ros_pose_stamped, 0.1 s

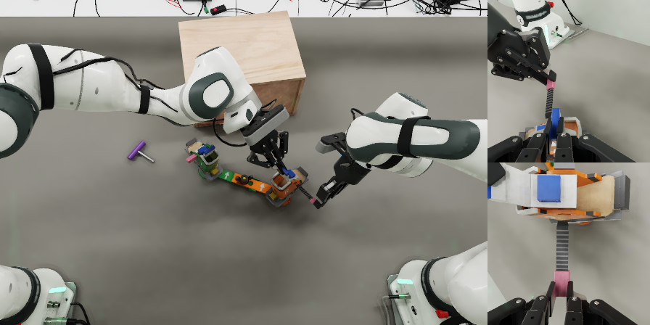R 212 -235 118, -38 42 -82, 44 -70 -56, 17. L 294 -130 164, -58 -52 -63, -62 78 -7, 9. Camera -60 -3 1028, 40 -3 -92, -3 -100 2
right_pose: {position: {x: 0.2125, y: -0.2348, z: 0.1177}, orientation: {x: -0.913, y: -0.278, z: 0.128, w: 0.270}}
right_gripper: {position: 0.0170}
left_pose: {position: {x: 0.2944, y: -0.1299, z: 0.1637}, orientation: {x: 0.286, y: -0.856, z: 0.170, w: 0.395}}
left_gripper: {position: 0.0094}

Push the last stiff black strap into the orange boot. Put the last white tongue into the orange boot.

right_pose: {position: {x: 0.2156, y: -0.2318, z: 0.1138}, orientation: {x: -0.914, y: -0.279, z: 0.129, w: 0.265}}
right_gripper: {position: 0.0004}
left_pose: {position: {x: 0.2953, y: -0.1320, z: 0.1476}, orientation: {x: 0.283, y: -0.856, z: 0.176, w: 0.394}}
left_gripper: {position: 0.0002}
